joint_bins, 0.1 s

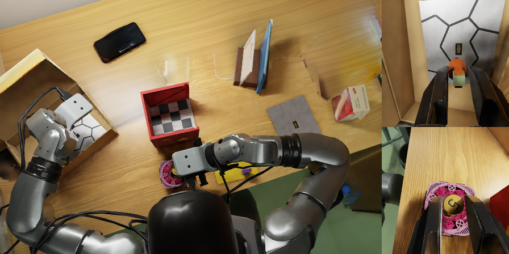R joints -59 -52 55 -39 54 43 27, 164 32 99, -11 77 -63, 99 15 1, 19. L joints -74 75 -62 1 -9 62 -71, 293 276 78, 10 4 -99, -79 -60 -10, 17. Camera 97 10 942, 19 -3 -98, -15 -99 0

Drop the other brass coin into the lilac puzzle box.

128 130 130 129 126 128 128 0 128 128 128 128 128 128 128 0
